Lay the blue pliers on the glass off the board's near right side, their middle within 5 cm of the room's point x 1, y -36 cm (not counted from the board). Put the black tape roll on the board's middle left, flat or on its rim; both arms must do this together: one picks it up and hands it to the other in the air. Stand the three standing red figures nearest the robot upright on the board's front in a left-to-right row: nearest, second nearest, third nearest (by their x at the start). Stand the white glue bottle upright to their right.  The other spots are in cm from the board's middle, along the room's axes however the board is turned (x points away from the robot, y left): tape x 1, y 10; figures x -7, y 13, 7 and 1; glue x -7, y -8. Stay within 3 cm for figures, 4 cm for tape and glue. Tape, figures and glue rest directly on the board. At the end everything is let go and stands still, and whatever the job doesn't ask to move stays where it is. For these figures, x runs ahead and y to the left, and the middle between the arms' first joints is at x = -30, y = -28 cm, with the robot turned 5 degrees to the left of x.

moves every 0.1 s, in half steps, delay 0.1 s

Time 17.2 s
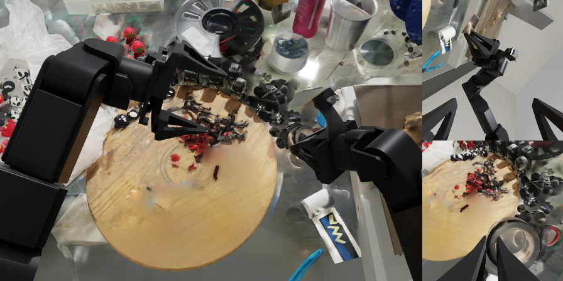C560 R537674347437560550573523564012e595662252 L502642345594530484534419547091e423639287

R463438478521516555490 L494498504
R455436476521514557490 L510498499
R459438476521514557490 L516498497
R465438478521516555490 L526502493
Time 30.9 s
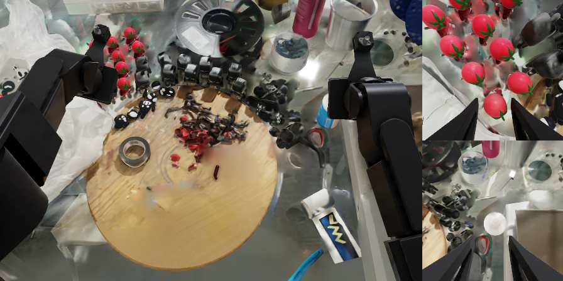C560 R561673373498577564600501503041e587655270 L446697393513590541595500470039e432617305

hold
L498500500502500500461
L498500500502500500461
L502502498500500500476
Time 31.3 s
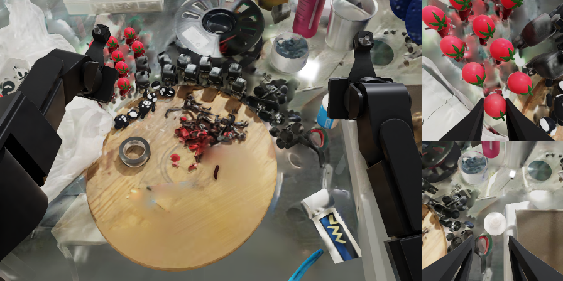C560 R561673373498577564600501503041e587655270 L447697393513590542595500470020e432617305

L500502498500500500482
L500502498500500500482
L498504498500500500482
L496488494
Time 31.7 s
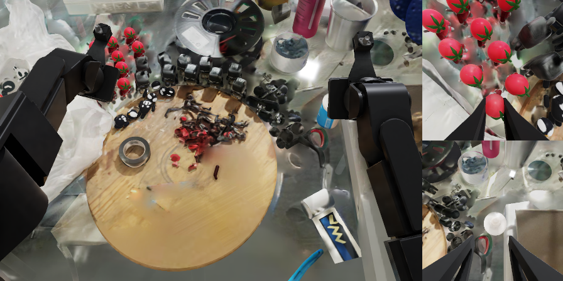C560 R561673373498577564600501503041e587655270 L447696393514590542595500470020e430617304

L491474488
L497442478
L500430466
L517426441502502494490
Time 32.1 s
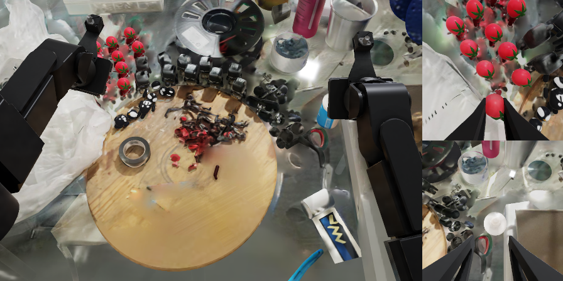C560 R561673373498577564600501503041e587655270 L443686390509590542596503472020e419616299

L528432424502498494490
L543464390502500494490
L547488369502500494490
L551508353500502494490e442548415
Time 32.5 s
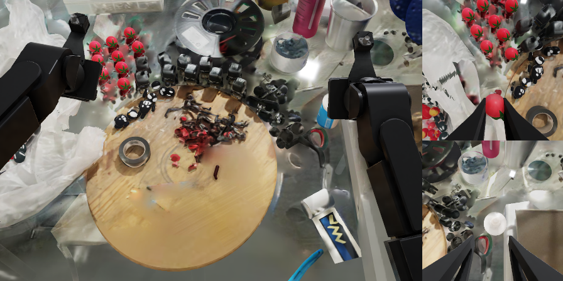C560 R561673373498577564600501503041e587655270 L444677373507590544598502481020e404618287

L547512353500500494490e454548418
L543520368500498494490
L536526380500500498490
L526542415500500498490
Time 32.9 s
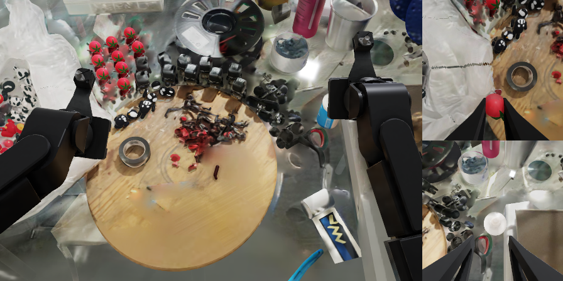C560 R561673373498577564600501503041e587655270 L451682346506589544599501485020e396626273

L521558437
L508558466
L505554480e511532483
L502540492e511526489
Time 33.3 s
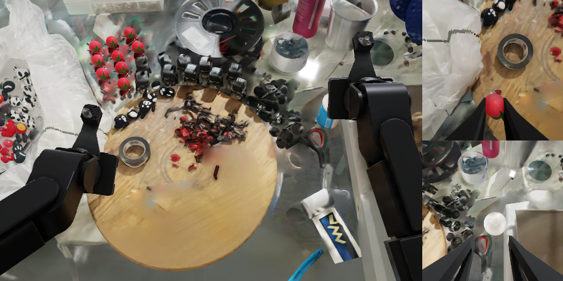C560 R561673373498577564600501503041e587655270 L452690340506589545599501483020e395630268

L504536494496496496490
L502520498
L502514496
L504512494
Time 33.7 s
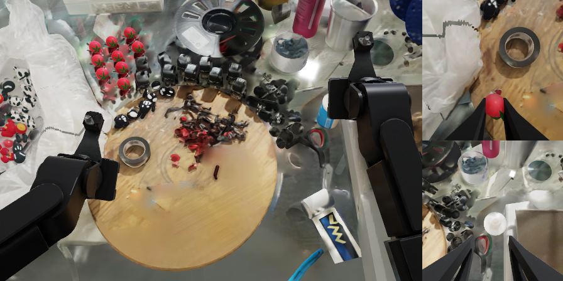C560 R561673373498577564600501503041e587655270 L451692341506589545599501484019e396632267

L506512494
L506512494
L506512494
L504510496
L500506498
L500504498
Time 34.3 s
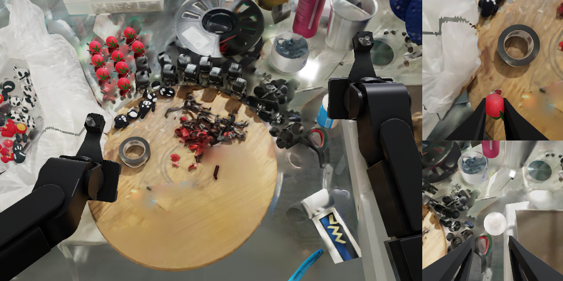C560 R561673373498577564600501503041e587655270 L452693340507589544599500485019e396633267

hold
L500504498
L500504498
L500504498
L500504498
hold
L500502498498500500532
L500502498498500500532
L500500500500500500527
L502496500502500500508
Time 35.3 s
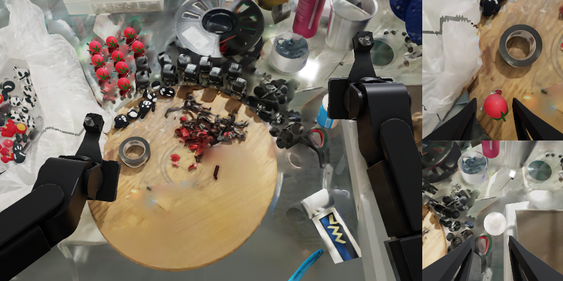C560 R561673373498577564600501503041e587655270 L451693340506590544599500485049e396633267

L502494502
L504496500
L502496502
L500496502
hold
L498480498
L500464496
L502438508
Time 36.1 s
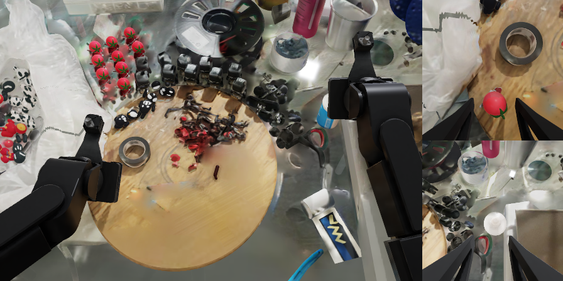C560 R561673373498577564600501503041e587655270 L453692339507590542599499486050e396632268

L493420520
L491420569510502501500
L497436600512504499500
L493466631510498499489
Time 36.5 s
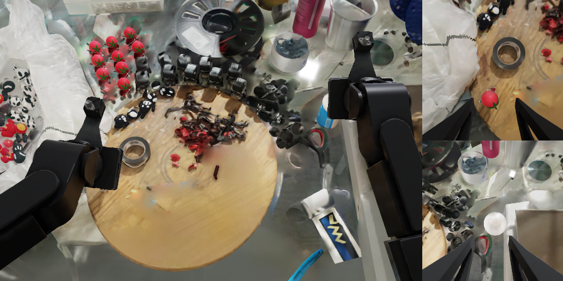C560 R561673373498577564600501503041e587655270 L454680349509589545598500481048e399628274

L495490646508498500489
L496498654508498500493e570500575
L486498653508494500500e574494574
L481508641508492500500
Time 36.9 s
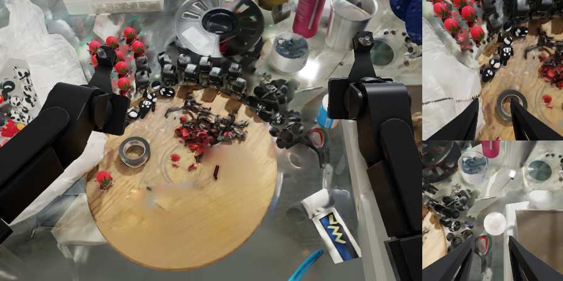C560 R561673373498577564600501503041e587655270 L457681373512587548597499477038e409627286

L479512631506492502500
L475522601502492502500
L476536575500492502500
L474538543498494504500
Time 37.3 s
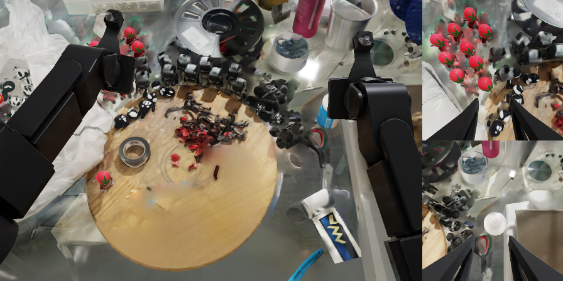C560 R561673373498577564600501503041e587655270 L458685394514584553597498477038e422624297

L473532525496492504500
L479506519
L487490515
L493482514
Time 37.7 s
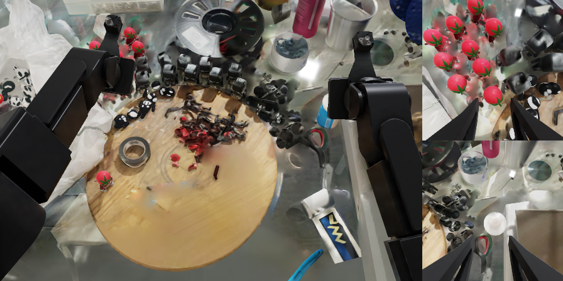C560 R561673373498577564600501503041e587655270 L455691395511586551598499480038e428623301

L497482512
L497482512
L497482512
L499486510
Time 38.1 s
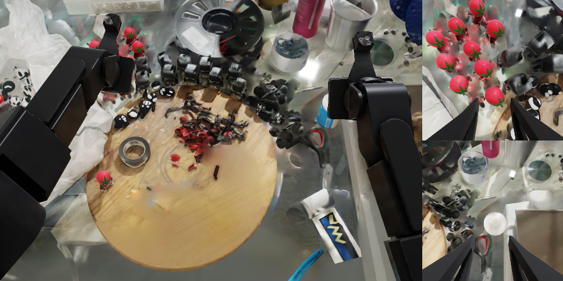C560 R561673373498577564600501503041e587655270 L455689396511585551598499480038e428623301

L498494504
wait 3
L500506498
L502512498
L500518498
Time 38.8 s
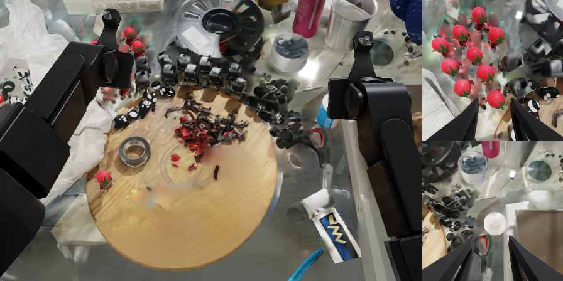C560 R561673373498577564600501503041e587655270 L455689397511585552598500480038e429622302

L500520498
L498520496
L496518498
L498518498
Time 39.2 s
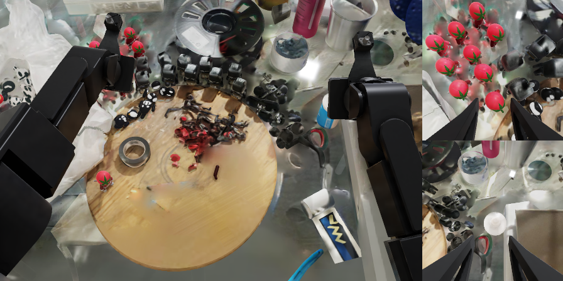C560 R561673373498577564600501503041e587655270 L455692397511584552598499480038e431622302

L498518496
L498514498
L496514498
L496514498
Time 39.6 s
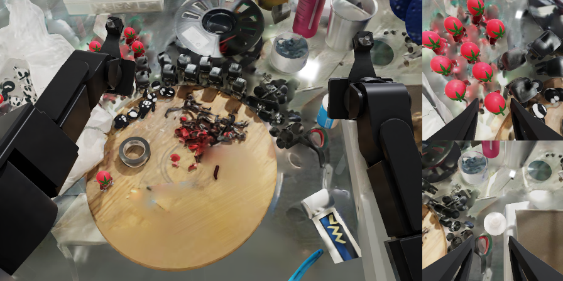C560 R561673373498577564600501503041e587655270 L455694397511585552598499480038e432623303

L498512498
L498510500
L500508500
L498506500
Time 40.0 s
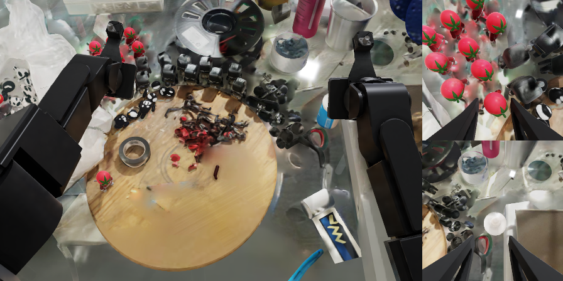C560 R561673373498577564600501503041e587655270 L455697397511585552598499480038e434623303

hold
hold
hold
hold
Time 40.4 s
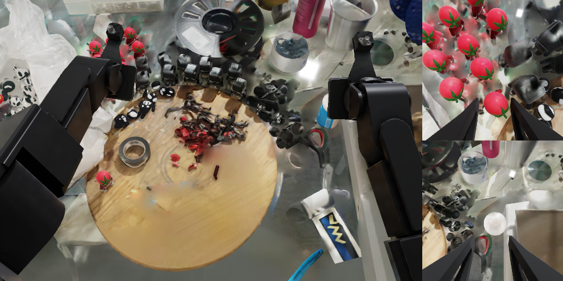C560 R561673373498577564600501503041e587655270 L455697397511585552598499480038e434623303

hold
L500498502500500500462
L500498502500500500462
L500500500500500500477
L500500500500500500482
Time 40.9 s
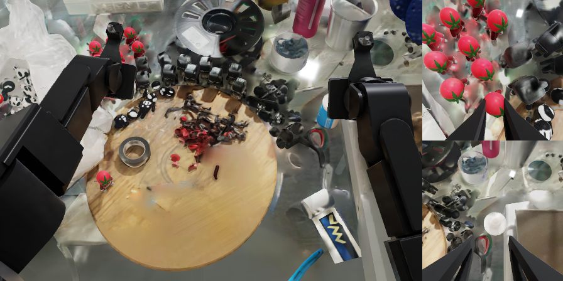C560 R561673373498577564600501503041e587655270 L455697397511585552598499481019e434623303

L500500500500500500483
L500500500500500500483
L500486496
L498472492
L501444484
L491432470
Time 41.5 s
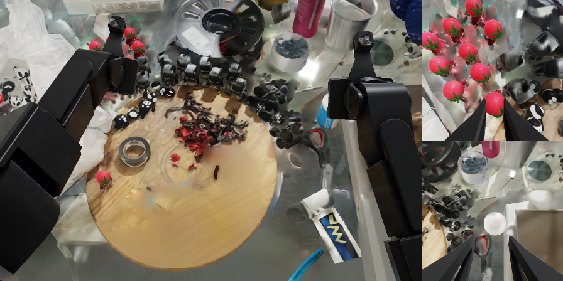C560 R561673373498577564600501503041e587655270 L455688396509585552598501481019e427623300

L497432446
L514436427502504496490
L535460400502508496490
L542478382502508496490
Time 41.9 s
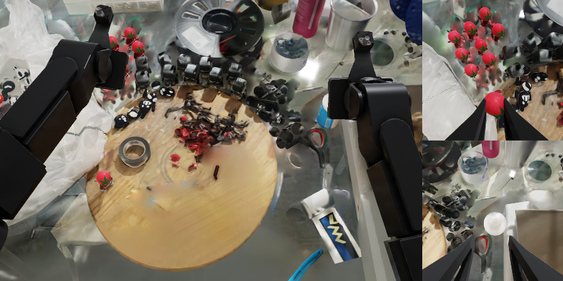C560 R561673373498577564600501503041e587655270 L454677386508585552599501483019e415625292

L545502366500508496490e446554419
L541510362502508498490e456554418
L543512362500506494490
L537510364500506498490
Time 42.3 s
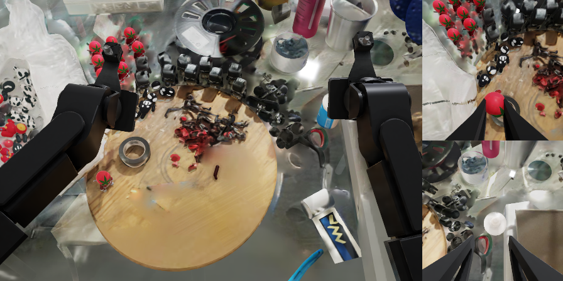C560 R561673373498577564600501503041e587655270 L461678361509585552598500482019e407633279

L532520378
L534536384498506498490
L522556415
L511564441
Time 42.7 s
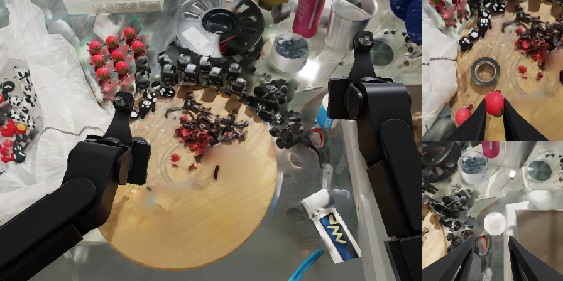C560 R561673373498577564600501503041e587655270 L468683342511584553598500479019e404639270

L496556470
L493552480e507524474
L493542486e507520480
L497534488494496498490
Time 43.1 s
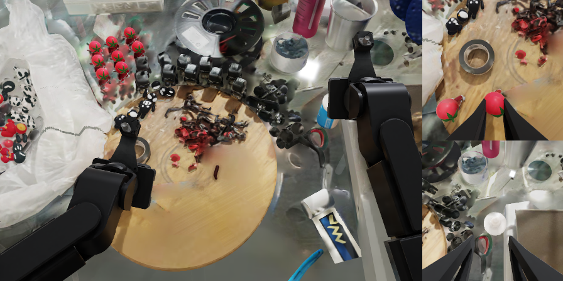C560 R561673373498577564600501503041e587655270 L468691339511584553598501479019e404642266

L496520492
L494514492
L497510490
L497510490
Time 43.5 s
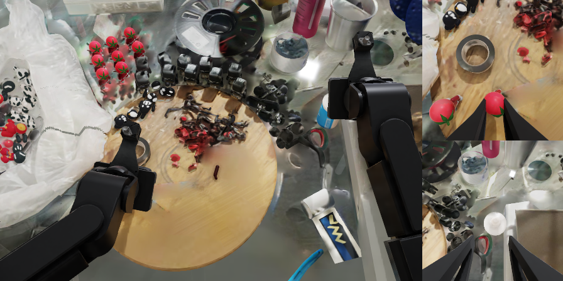C560 R561673373498577564600501503041e587655270 L467692339510584553598501480019e405643266

L500510492
L500506494
L500504496
L500504496
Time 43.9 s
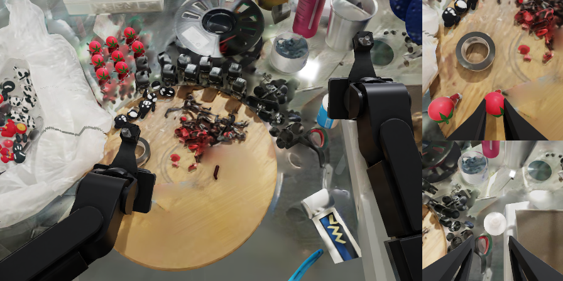C560 R561673373498577564600501503041e587655270 L467693338510585552598501480019e405644265

L500504496
L500504496
L500502498500500500533
L500502498500500500533
L500502498500502500528
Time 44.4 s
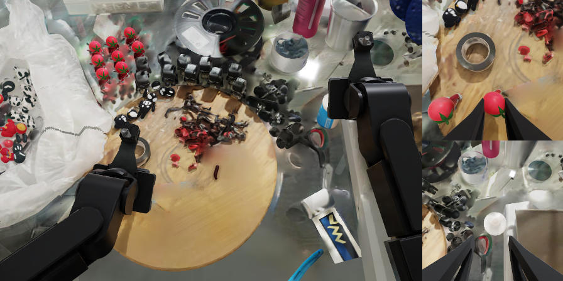C560 R561673373498577564600501503041e587655270 L467693338510585552598501480042e405644265

L500498502500502500508
L498478500
L496462500
L497434512506500500500
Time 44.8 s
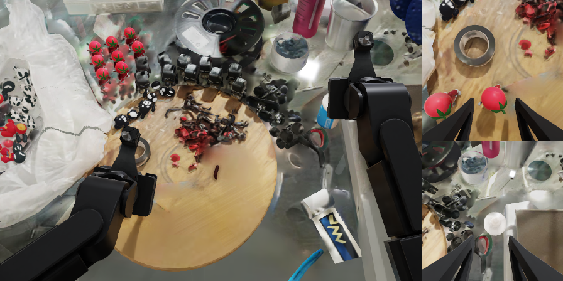C560 R561673373498577564600501503041e587655270 L467693336510586550598500480049e404643265

L489412525508500500500
L477416567514494499500
L467430600518486499500
L456462624516476501489
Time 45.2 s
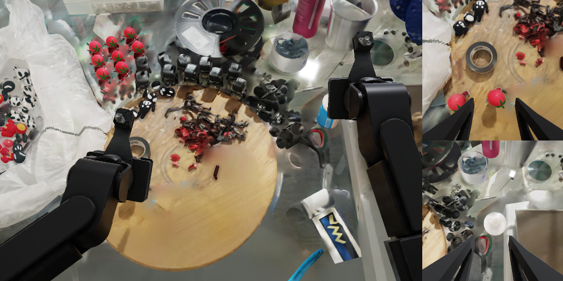C560 R561673373498577564600501503041e587655270 L462681347506583555599501487047e406640270

L453484637516472501489
L457494642516470499494
L449494641516468501500e565504557
L445494641516466501500e571498562
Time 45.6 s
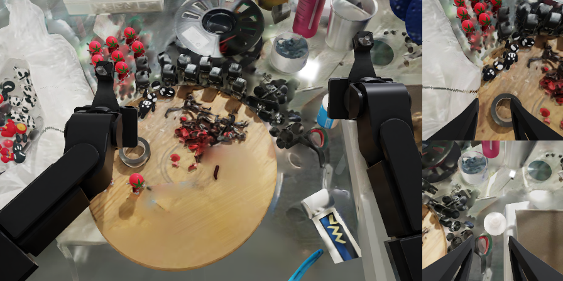C560 R561673373498577564600501503041e587655270 L456681370497577563600502503038e413639279

L447494641516466501500
L449500631512470501500
L448506621508474500500
L456526588502482500500
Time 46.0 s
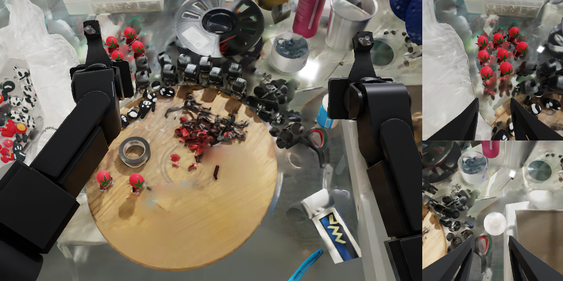C560 R561673373498577564600501503041e587655270 L448681395485569570598500521038e427637291

L461538564500488500500
L470538538498492500500
L473528521496492500500
L485504515
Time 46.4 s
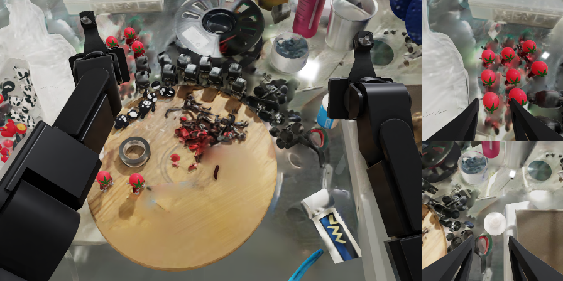C560 R561673373498577564600501503041e587655270 L443690403481570569597501526038e437631299

L493488512
L501480514
L503476516
L505476516
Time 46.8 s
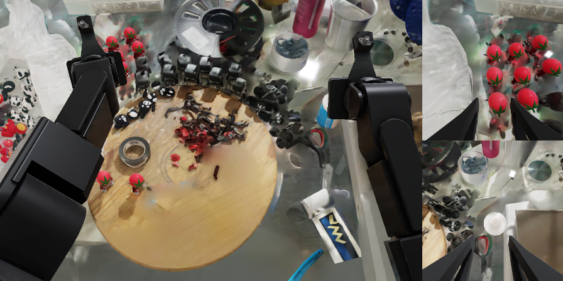C560 R561673373498577564600501503041e587655270 L442691403480570568596502527038e438630301

L505476516
L505480512
L502492506
hold
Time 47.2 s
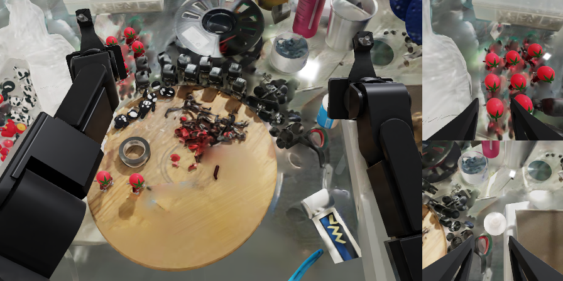C560 R561673373498577564600501503041e587655270 L442688405480569569596501527038e438629301

hold
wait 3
L498504498
L496510496
L496516496
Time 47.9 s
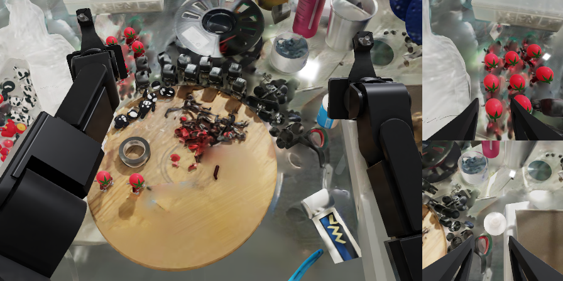C560 R561673373498577564600501503041e587655270 L443688405481569570596500526038e438629301

L496522494
L498524496
L500518498
L500516498
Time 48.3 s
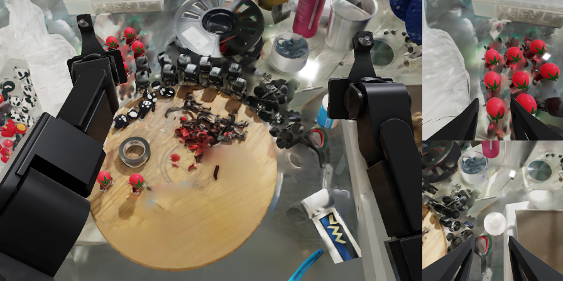C560 R561673373498577564600501503041e587655270 L442692405481569570596500526038e440629302

L498516498
L498516498
L500514498
L498512498
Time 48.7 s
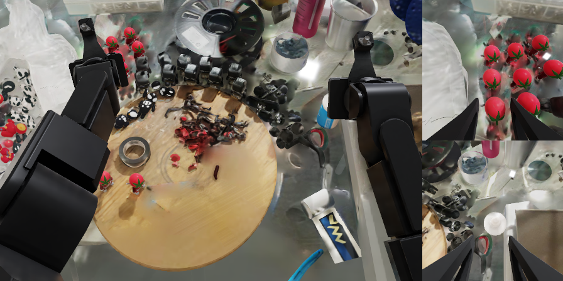C560 R561673373498577564600501503041e587655270 L442694405481569570596500526038e442628303

L500510498
L500508498
L500506500
L500504500
